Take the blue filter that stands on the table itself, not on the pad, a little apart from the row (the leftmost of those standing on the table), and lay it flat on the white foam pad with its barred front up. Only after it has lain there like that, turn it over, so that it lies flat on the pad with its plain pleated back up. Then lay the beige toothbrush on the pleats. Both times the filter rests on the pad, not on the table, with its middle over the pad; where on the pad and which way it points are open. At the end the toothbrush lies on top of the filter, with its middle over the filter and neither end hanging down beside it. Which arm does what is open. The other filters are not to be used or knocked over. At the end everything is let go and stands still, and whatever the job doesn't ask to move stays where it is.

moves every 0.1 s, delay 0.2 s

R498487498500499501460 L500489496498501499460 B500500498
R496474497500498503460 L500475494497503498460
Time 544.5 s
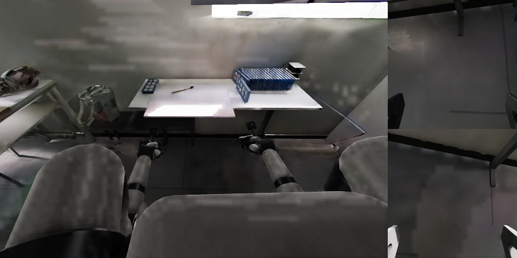C543 R580649388512566574597477505090e574596270 L437654382485569571598521501089e451597266

R493455496500497505471 L501459490495506497460
R494443494500496506491 L499449486493506497477
R492437493500495506500 L497444485493506497493
R492439492499496506500 L499445485493507496500
R490439493500495506500 L499443486493507496500
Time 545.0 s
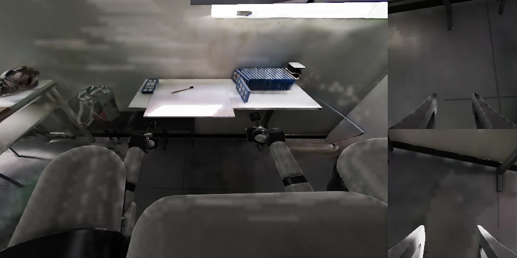C543 R576626385502567574598485511044e578595269 L440635375496577563599513490030e443594264

R490434496501495506500 L499440487493507496500
R491434495500495506500 L499440487493508497500
R490434495500495506500 L499441487494508497500
R492446497501496504500 L499452491495505498500
R493459498502497503500 L494463494497503501500
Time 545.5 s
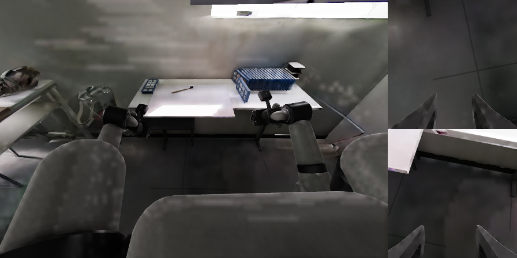C543 R572593381487568573598497519045e582591274 L442605365515586550597499474030e429582268

R495481498500498503500 L492481498
R497493500 L492493501
R498497501 L495500501
R498499500 L496500501
R498499500 L496499501
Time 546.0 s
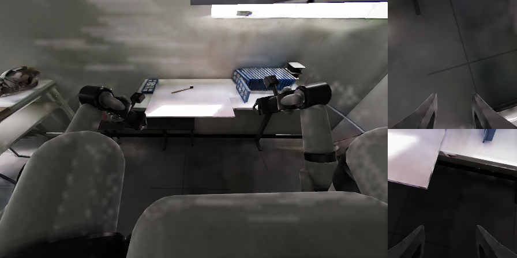C543 R570585380484567573598500522045e584588278 L442598364516587547596499471030e422573270

L496499501
L497499501
L498499501
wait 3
B505501498
B510503496
B514504495
B517505495
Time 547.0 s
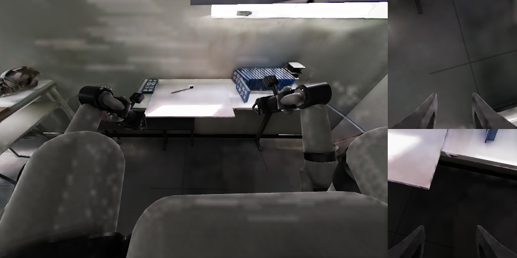C543 R570585380484567573598500522045e583588279 L441598365514587547596499472030e421573271

B518505494
B518506494
B518506494
B518506494
B518506494
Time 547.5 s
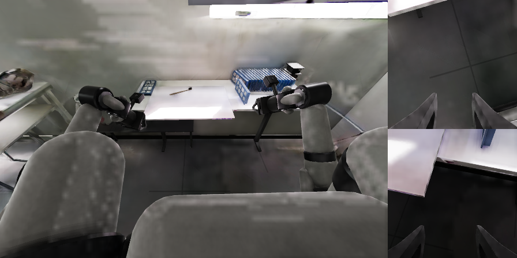C545 R570594380484567573598500522045e584596278 L441606363514587547596499472030e422582269

B518506494
B518506494
B518505494
B518505494
B518505495
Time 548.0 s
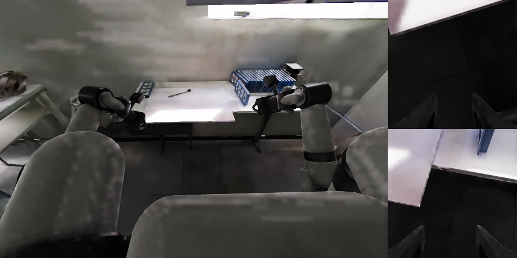C545 R573589379484567573598500522045e587592277 L444602363514587547596499472030e425577269

B518506495
B518506494
B518506494
B518506494
B518506494
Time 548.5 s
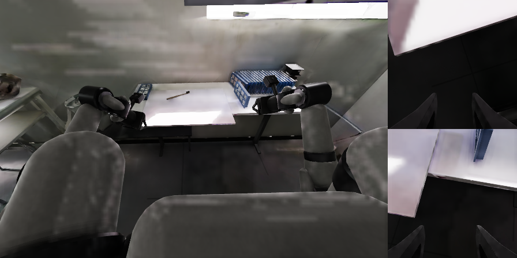C545 R573593380485567573598500520045e585595278 L444606365515587547596499471030e423581272

B518506494
B518506494
B518506494
B517506494
B517506494
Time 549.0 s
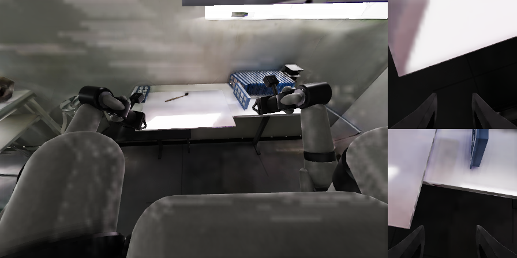C544 R571587379484567573598500522045e585589277 L442599363514587547596499472030e423575269

B517505494
B518505494
B518505494
B518506494
B518506494
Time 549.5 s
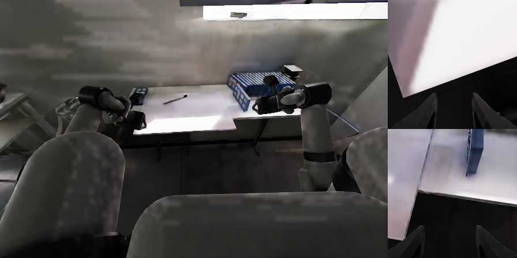C544 R572592380484567573598500521045e585595278 L443605364515587547596499471030e423580270

B518506495
B518506495
B518506494
B518506494
B518506494
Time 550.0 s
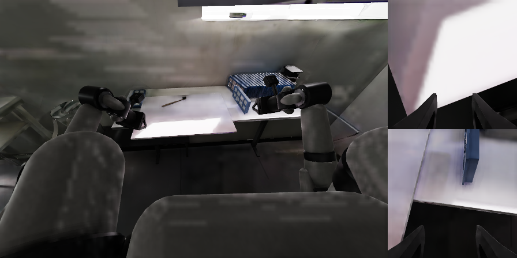C544 R571589380484567573598500521045e584591278 L442601365515587547596499471030e422577271

B518506494
B518506494
B518506494
B517506494
B517505494
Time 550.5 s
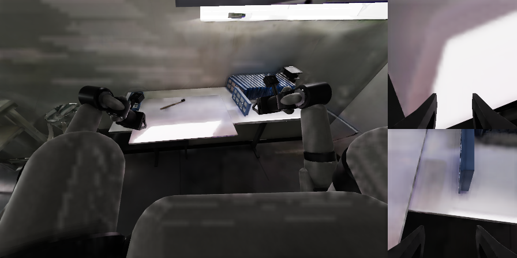C544 R573595376484567573598500522045e587597275 L444607360514587547596499472030e425583266

B517505494
B518505494
B518506494
B518506494
B518506494
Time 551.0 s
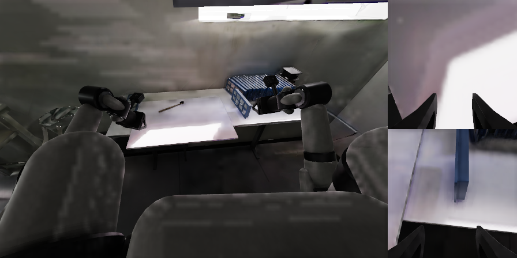C544 R570591381484567573598500522045e583594280 L440604365514587547596499472030e421579271

B518506495
B518506494
B518506494
B518506494
B518506494
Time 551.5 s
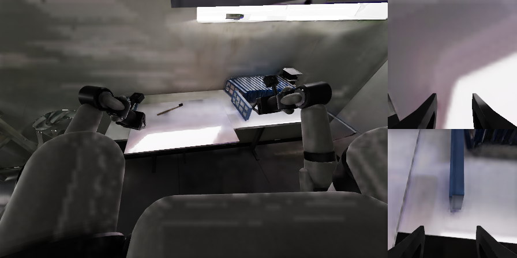C544 R570593384484567573598500522045e583596283 L440606368514587547596499472030e421581274

B518506494
B518506494
B517506494
B517506495
B517506494
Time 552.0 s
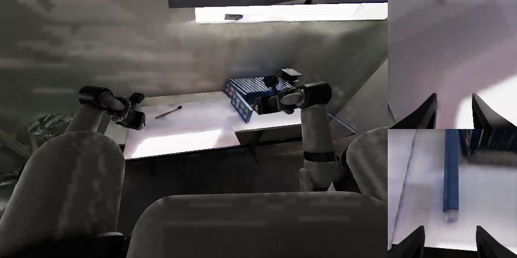C544 R569594375484567573598500522045e582597273 L440607359514587547596499472030e420582265

B518505494
B513504496
B509503498
hold
hold
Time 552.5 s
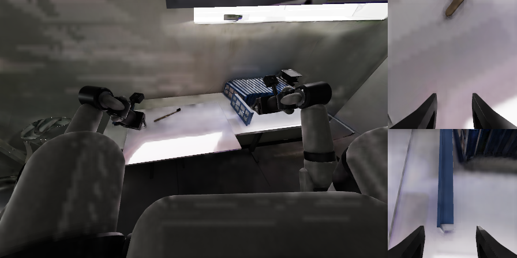C544 R569592379484567573598500521045e583594278 L440605364514587547596499472030e421580269

hold
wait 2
R498503508497500499500
R495507517493500498500
R491508525490499497500
R492507529490500497500
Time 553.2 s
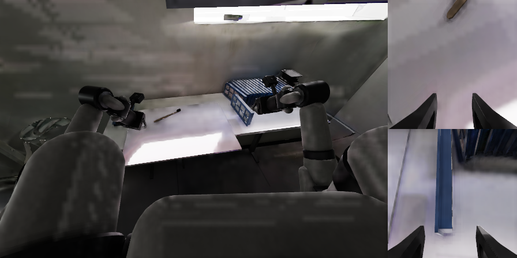C544 R569595382484571569598501522045e582591281 L440605363515587547596499472030e421580269

R492509529489499497500
R491511528488499496500
R495510521492500497500
R495506515496500498500
R498506509497500499500
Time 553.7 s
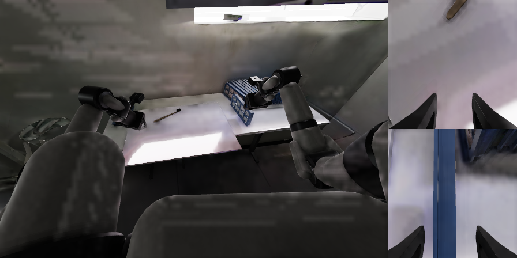C544 R565602395488584553598500522045e580579295 L440605363514587547596499472030e421580269

R498506506497499499500e502486507
R499501504e504489504
R501497502
R504498501
R501499501
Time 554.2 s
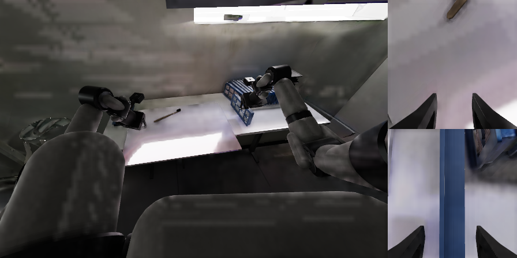C544 R564605397488586549597500522045e580573299 L440605363514587547596499472030e421580269

hold
hold
hold
hold
R501500500500500500460 L499506500
R501500500500500500460 L499513501
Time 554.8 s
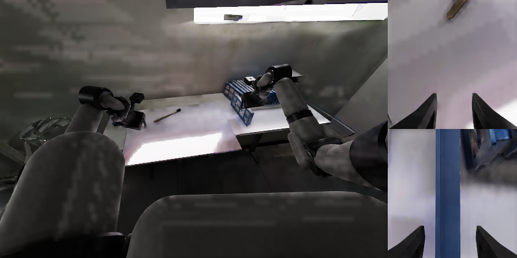C544 R564604397489586549597500522045e580573299 L440605363514587547596499472030e421580269

R500500500500500500472 L498522500499500499500
R499500500500500500484 L498530498
R500500500500500500484 L499525498
R500500500500500500484 L501519497
R496487498 L502512499
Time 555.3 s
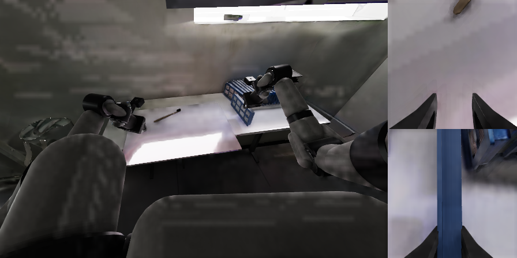C544 R564604397489586549597500522017e580573299 L438613364514587548596500473030e419580266

R492475496 L502511498e495494498
R476466484508494503490 L502508498e495493499
R464462474518489505490 L500505498
R466481459522486507490 L500503500
R472499454522486509490 L501503500
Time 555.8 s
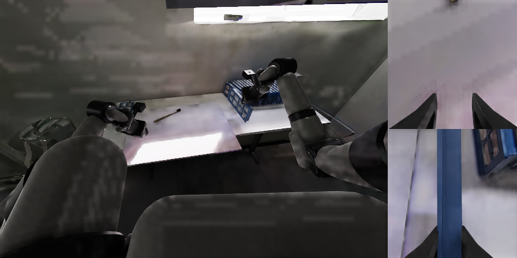C544 R553589391480578559595500532017e582578293 L439616364515587548596499472030e418579265

R475504451519490518490 L501503500
R475500452516495526490 L501502500
R476503453511498531490 L500502499
R474508452506497535490e578452434 L500501500
R484513459499498533490
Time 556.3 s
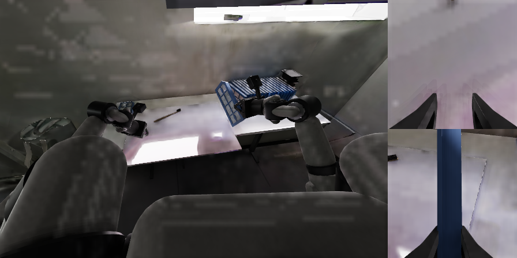C544 R538586368448539576585521548017e592591266 L439617364515587547596498472030e418578265

R492511470497500522490e598365497
R489521466492499521490e573362521 L500499498e497497501
R492514469491500525490e546398525 Le497501502
R496517467487502532490e520449508 Le496502502
R491526470484500530490 L501502500e496502502
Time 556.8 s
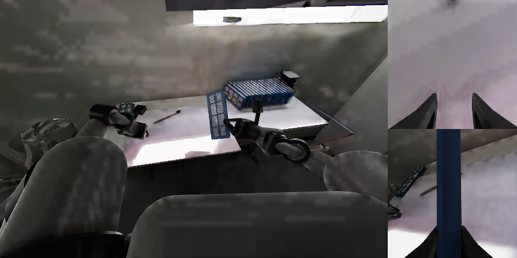C544 R531588352432511573562562548017e617569253 L441616364514587548596499473030e421576265

R482520475486499532490 Le496502502
R481523475482502531490 Le496502502
R483526475477505529490e494525488 Le496502502
R485519480481506523490e494521491 Le496501502
R489512488487507518490 L501502499e496501502
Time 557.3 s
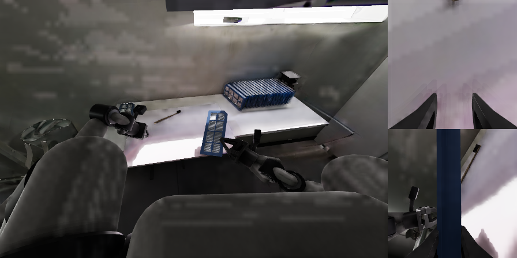C544 R526603338432502574520597516017e618566250 L442616364515587548596499472030e421576265

R495506496492507513490e496517495 L500503499e496502502
R497504498495505510490e498511500 L499503500e496502502
R500500501499503505490e502504504 L500503500e496502502
R500494503e504501506 L500503500e496502502
R499493503e504501505 Le496502502
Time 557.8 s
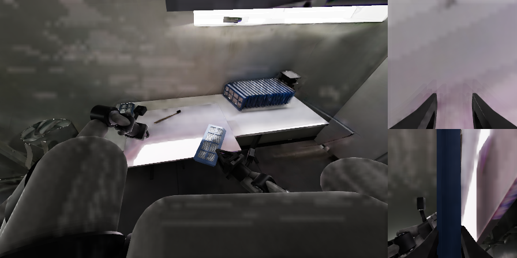C544 R523609334439502579501600499017e615571247 L442618364515587548596499472030e421576265

R500495502e504502503 Le496501502
R500496501e503503502 Le496502502
R500496501e503503502 Le496502502
R500497501e503503502 Le496502502
R499498500e503503502 Le496502502
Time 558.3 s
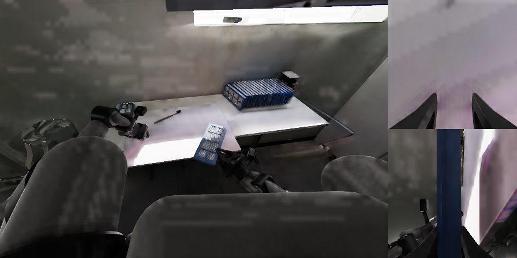C544 R523608335439500580501600500017e615571248 L442618364515587548596499472030e421576264

Re503503502 Le496502502
R500498501e503503502 Le496502502
Re503503502 Le496502502
R500507498
R500515496
R500518497
R498513498
R498508499e499499505
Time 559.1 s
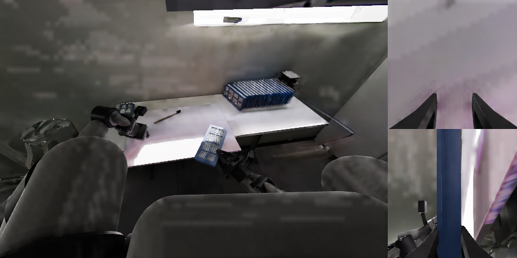C544 R524613334440500580500600500017e614572247 L442618364515587548596499472030e421576264

R499506498e500496507
R501501502
R502498503
R501498502
R500498501
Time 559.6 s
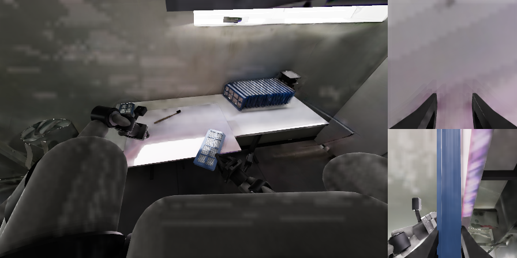C544 R523616333439500580500600500017e614573248 L442618364515587548596499472030e421576264

R500499501
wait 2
R501500501500499499536
R500502500500499500536
R500502500500500500530
R500501499500500500510
hold
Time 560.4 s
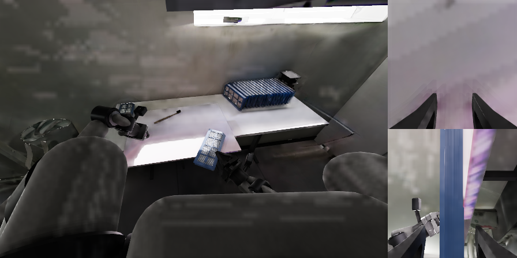C544 R523616334439500579500600500051e613573248 L442618364515587548596499472030e421576264

hold
hold
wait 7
R500499500500500500460
R500499500500500500460
R500499500500500500463
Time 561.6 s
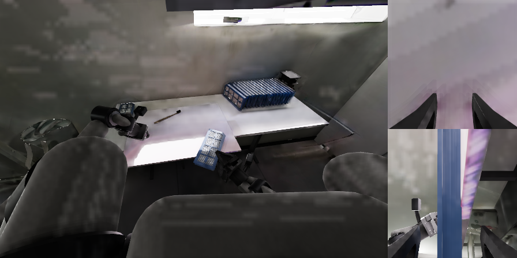C544 R523616334439500580500600500038e613573248 L442618364515587548596499472030e421576264

R500499500500500500484
R500499500500500500484
R500500500500500500484
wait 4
R500489500502499497490
R500479500504498493490
R499470503511496485490
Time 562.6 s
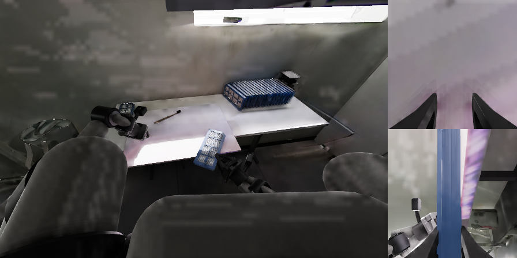C544 R523614334439500579502600502017e614571249 L442618364515587548596499472030e421576264

R498468505517494479490
R495469508521493475490
R494472510523493473490e504480520
R494473514524494474490e502482522
R495474517526494473490
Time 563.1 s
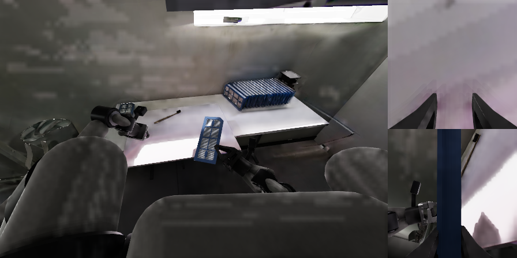C544 R521601336431500572534588533017e617565254 L442618364515587548596499472030e421576264

R494477519526495473490
R491479518525495473490
R492483520525496472490
R492485520525496472490e496491521
R492490521524496472490e495492521
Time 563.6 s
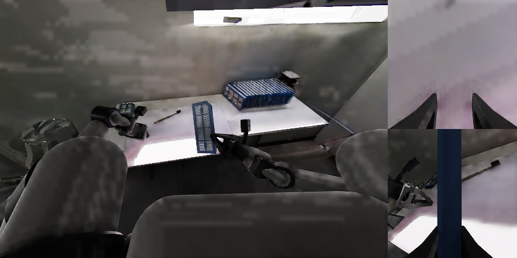C544 R517592343424505565561539569017e616561263 L442618364515587548596499472030e421576264

R490491521524496472490
R490494521523496472490
R490495520522496471490
R490499520521496470490
R489501520520496470490
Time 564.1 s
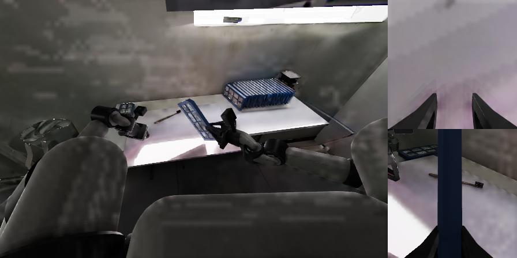C544 R513592353425518564558474577017e613558272 L442618364515587548596499472030e421576264

R489506519518494469490
R487508517517493469490
R489511517516492468490e486498520
R488513516515490468490e485496521
R491516512511492476490
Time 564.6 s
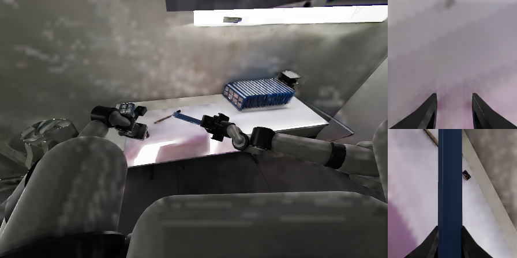C544 R509598362435539565520426564017e608557281 L442618364515587548596499472030e421576264

R493517507509494483490
R496514503505496491490
R497512500502498497490
R497504499
R496501498
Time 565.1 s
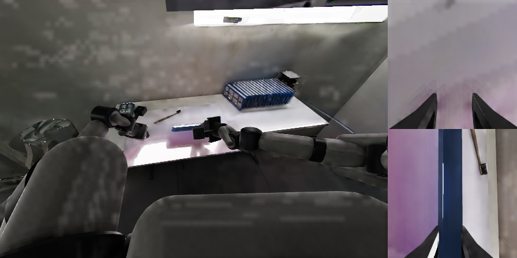C544 R508607367441547566493416554017e603557287 L442618364515587548596499472030e421576264

R497501497
R497501497
R497501497
R497501497
R498501498
hold
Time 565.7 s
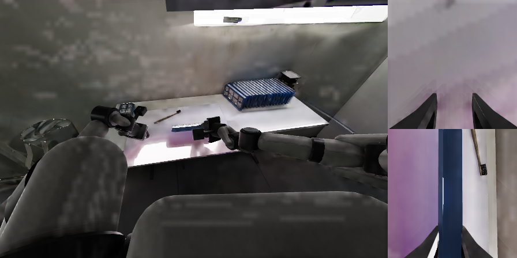C544 R507607366441547566493416554017e602557287 L442618364515587548596499472030e421576264

hold
hold
R500501499499500500540
R500500499499500500540
R500499500500500500540
R500497502500500500532
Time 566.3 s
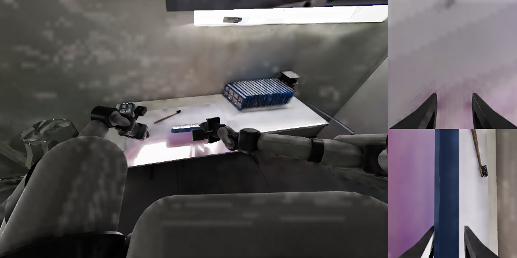C544 R507608366441547565493416554044e602557287 L442618364515587548596499472030e421576264

R500498501500500500518
R500498501500500500508
R500498501
hold
hold
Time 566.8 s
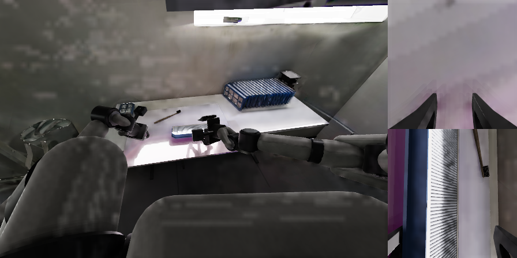C544 R507608366441547565493416554076e603557287 L442618364515587548596499472030e421576264

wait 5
R501498494
R502499487
R504500479 L500487499
R507502476 L500474498
R518498479501500500500 L510464513500507500500
R528496482500499500500 L519459532502514501500
